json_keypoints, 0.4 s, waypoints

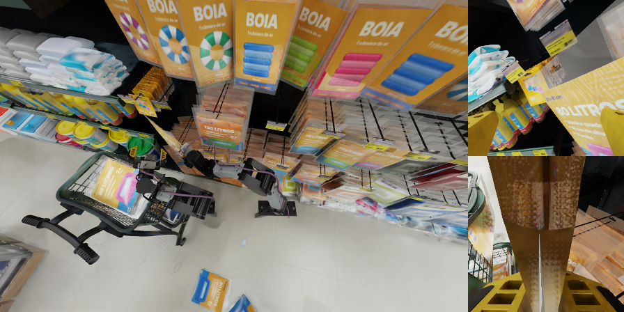R 265 293 986, 57 73 -39, 79 -62 0, 17. L 208 403 1145, 98 4 19, 13 -86 -49, 94. Camera -90 7 1731, 43 2 -90, 3 -100 -1
{"right": {"points": [197.4, 206.0, 1032.8, 250.7, 304.7, 986.1, 280.1, 281.7, 985.9]}, "left": {"points": [90.5, 398.8, 1122.2, 215.5, 354.3, 1117.0, 200.9, 452.0, 1173.2]}}

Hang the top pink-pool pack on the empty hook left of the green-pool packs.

{"right": {"points": [210.2, 213.9, 1027.3, 277.7, 308.3, 995.0, 292.8, 295.2, 994.5]}, "left": {"points": [90.3, 401.4, 1122.1, 216.5, 360.1, 1119.9, 198.2, 458.5, 1174.3]}}
